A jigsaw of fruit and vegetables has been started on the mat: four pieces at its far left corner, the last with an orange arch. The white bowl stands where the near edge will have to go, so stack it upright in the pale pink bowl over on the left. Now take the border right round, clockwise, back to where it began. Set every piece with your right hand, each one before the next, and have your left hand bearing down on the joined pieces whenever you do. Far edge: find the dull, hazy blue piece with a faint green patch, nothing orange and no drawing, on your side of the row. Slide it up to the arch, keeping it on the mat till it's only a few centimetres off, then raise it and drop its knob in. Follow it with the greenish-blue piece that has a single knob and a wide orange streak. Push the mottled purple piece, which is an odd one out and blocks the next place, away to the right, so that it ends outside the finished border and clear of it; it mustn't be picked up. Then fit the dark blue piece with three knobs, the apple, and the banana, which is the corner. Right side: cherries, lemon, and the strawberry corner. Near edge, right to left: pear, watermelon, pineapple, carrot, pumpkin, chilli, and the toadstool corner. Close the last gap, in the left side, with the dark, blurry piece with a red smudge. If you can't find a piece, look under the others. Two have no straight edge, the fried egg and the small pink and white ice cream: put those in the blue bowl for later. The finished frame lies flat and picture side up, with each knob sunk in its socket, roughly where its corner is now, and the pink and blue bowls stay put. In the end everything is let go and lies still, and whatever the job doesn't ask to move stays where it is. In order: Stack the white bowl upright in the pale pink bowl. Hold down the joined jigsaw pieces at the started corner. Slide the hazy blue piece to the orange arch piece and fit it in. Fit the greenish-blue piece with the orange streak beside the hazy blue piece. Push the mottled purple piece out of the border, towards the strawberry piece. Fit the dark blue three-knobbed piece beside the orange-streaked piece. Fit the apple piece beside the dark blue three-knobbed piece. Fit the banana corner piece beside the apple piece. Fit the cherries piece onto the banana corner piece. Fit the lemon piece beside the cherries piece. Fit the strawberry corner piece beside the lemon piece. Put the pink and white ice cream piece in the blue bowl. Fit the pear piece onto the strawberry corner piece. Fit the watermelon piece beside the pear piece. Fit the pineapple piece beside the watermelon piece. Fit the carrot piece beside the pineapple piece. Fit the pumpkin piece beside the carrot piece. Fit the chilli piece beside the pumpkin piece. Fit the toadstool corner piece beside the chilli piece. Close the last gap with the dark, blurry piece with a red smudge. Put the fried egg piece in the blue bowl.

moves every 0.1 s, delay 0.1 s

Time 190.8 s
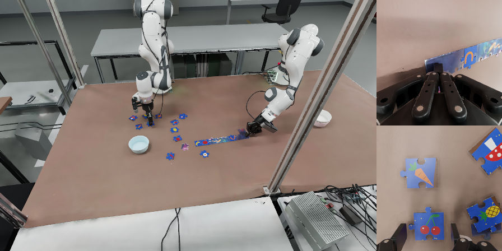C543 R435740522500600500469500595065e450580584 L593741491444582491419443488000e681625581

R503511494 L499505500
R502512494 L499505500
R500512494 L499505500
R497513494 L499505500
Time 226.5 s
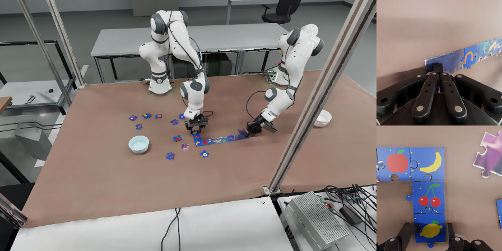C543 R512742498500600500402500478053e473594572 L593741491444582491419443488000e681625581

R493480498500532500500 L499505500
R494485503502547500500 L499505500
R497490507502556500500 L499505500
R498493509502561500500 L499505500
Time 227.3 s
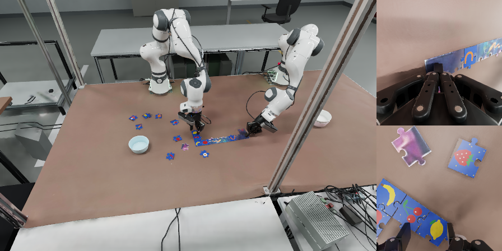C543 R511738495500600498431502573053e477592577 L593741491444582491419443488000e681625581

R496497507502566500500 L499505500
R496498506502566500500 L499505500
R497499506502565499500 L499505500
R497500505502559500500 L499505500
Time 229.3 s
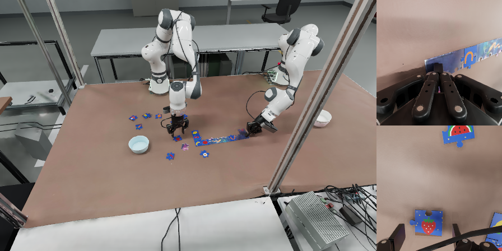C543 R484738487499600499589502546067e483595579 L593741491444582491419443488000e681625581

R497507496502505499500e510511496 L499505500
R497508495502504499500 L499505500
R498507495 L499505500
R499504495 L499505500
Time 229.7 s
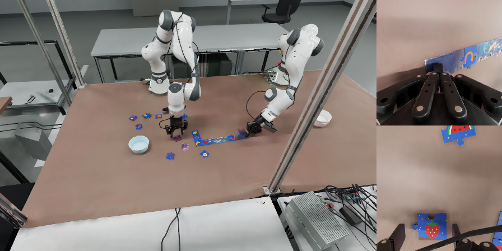C543 R482739487500600499591501542067e484596578 L593741491444582491419443488000e681625581

R500501496 L499505500
R501499496 L499505500
R501498497 L499505500
R501497497 L499505500
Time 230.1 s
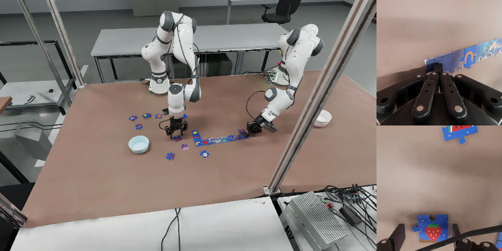C543 R482741486499600499591501541067e485598577 L593741491444582491419443488000e681625581

R501497497 L499505500
R501498497 L499505500
R501499498 L499505500
L499505500
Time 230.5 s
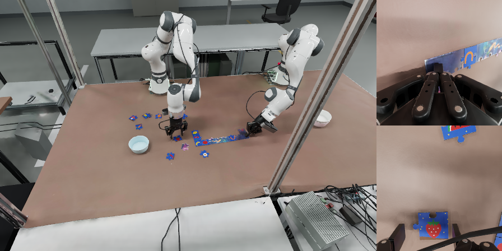C543 R482740486500600500591500541067e485598577 L593741491444582491419443488000e681625581

L499505500
L499505500
L499505500
L499505500
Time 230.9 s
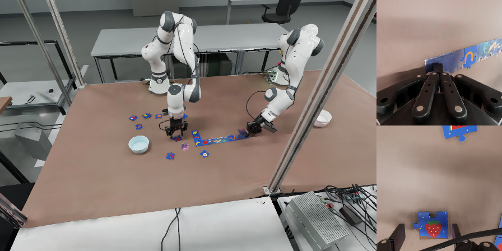C543 R482741485500600501591500541067e486598576 L593741491444582491419443488000e681625581

L499505500
L499505500
L499505500
L499505500
L499505500
R500502501 L499505500
R500503501 L499505500
R500505501 L499505500
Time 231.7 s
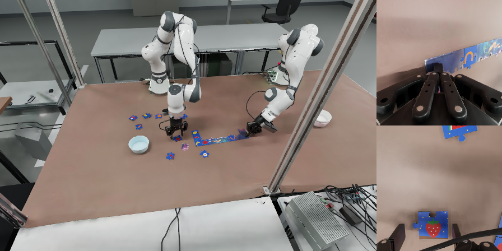C543 R482740485500600500591500541067e486599577 L593741491444582491419443488000e681625581

R499507501 L499505500
R500508500 L499505500
R500509500 L499505500
R501508499 L499505500
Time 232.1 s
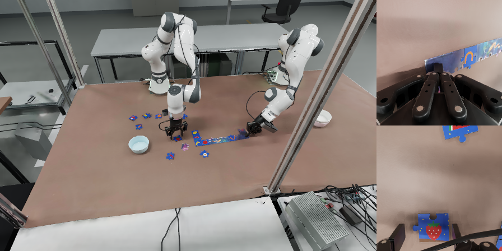C543 R482742486500600501591500541067e486599576 L593741491444582491419443488000e681625581

R502507498 L499505500
R502506497 L499505500
R502505497e504505498 L499505500
R502504496e504504499 L499505500
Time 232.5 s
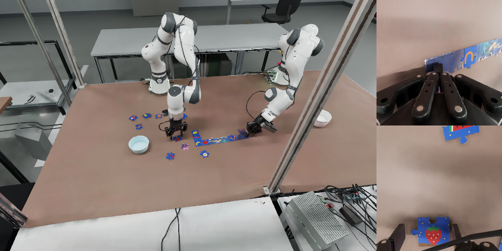C543 R482743487500600502591500541067e487600576 L593741491444582491419443488000e681625581

R502503496 L499505500
R501502496 L499505500
R500502497 L499505500
R500501497 L499505500
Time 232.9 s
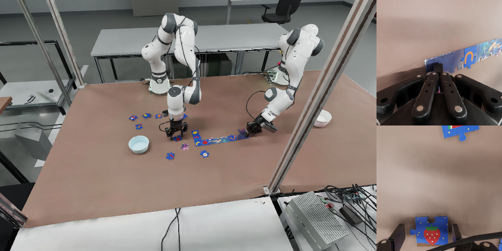C543 R482744486501600501591499541067e487601576 L593741491444582491419443488000e681625581

R499501498 L499505500
L499505500
L499505500
L499505500
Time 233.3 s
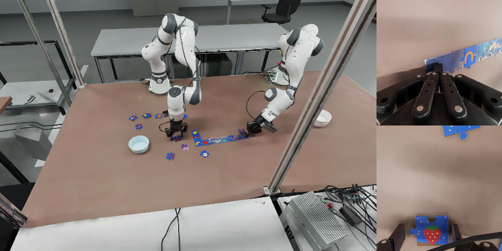C543 R482744486500600501591499541067e488601576 L593741491444582491419443488000e681625581

L499505500
L499505500
L499505500
L499505500
R500500501500500500495 L499505500
R500500501500500500495 L499505500
R500500501500500500491 L499505500
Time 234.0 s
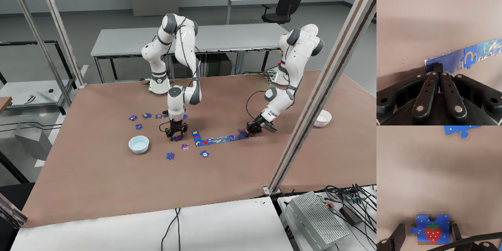C543 R482744485500600500591500541064e488601576 L593741491444582491419443488000e681625581

R500500501500500500495 L499505500
R500500501500500500491 L499505500
R500500501500500500494 L499505500
R499500501500500500460 L499505500
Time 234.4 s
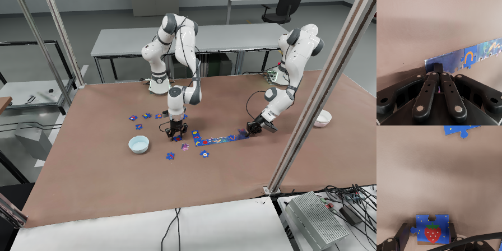C543 R482744485500600500591500541057e488601576 L593741491444582491419443488000e681625581

R499501501500500500460 L499505500
R499500501500500500460 L499505500
R499500501500500500460 L499505500
L499505500
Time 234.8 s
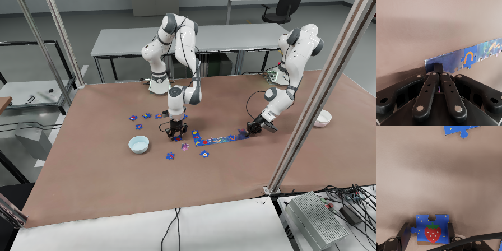C543 R482744485500600500591500542053e488601576 L593741491444582491419443488000e681625581

L499505500
L499505500
L499505500
L499505500
L499505500
R501488503500499500490 L499505500
R503475504500498500490 L499505500
R504475504500482500490 L499505500
R505478506501466500490 L499505500
R504484508502449499490 L499505500
R502489508502438499490 L499505500
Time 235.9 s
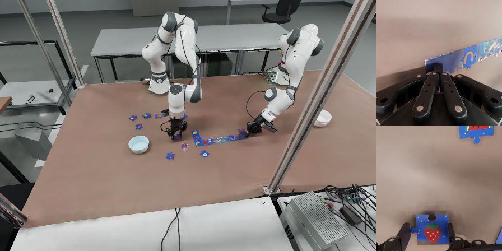C543 R482740484499600499584502554053e488600577 L593741491444582491419443488000e681625581

R502491506502432499490 L499505500
R502491504502429498490 L499505500
R503490503502428498490 L499505500
R504488502501427498490 L499505500
